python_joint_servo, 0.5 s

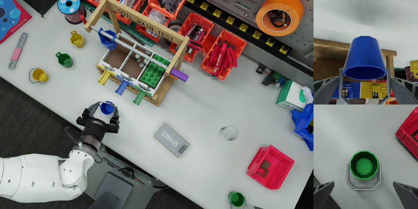R joints 69 -17 -81 -73 49 26 67, 423 -490 86, 28 26 -92, 68 -73 0, 80. L joints -42 -76 55 -122 19 44 -55, 528 127 103, 83 22 -52, -27 96 -2, 62. Camera 488 -102 921, 16 8 -98, 47 -88 0
right.servo_j([1.204, -0.296, -1.408, -1.272, 0.862, 0.454, 1.175])
right.gripper.move(0.080)
left.servo_j([-0.731, -1.328, 0.962, -2.123, 0.336, 0.762, -0.959])
left.gripper.move(0.062)

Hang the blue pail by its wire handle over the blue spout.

right.servo_j([1.201, -0.296, -1.405, -1.272, 0.862, 0.454, 1.175])
right.gripper.move(0.081)
left.servo_j([-0.490, -1.265, 1.133, -2.180, 1.335, 1.035, -1.338])
left.gripper.move(0.052)
